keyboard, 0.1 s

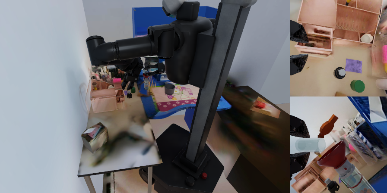R -5 600 1198, -98 18 -7, 18 77 -61, 30. L -142 635 985, -38 89 24, 90 30 31, 23. Camera 795, 0 58 81, 100 0 0

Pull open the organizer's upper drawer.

R> d1 r1 s1 x30
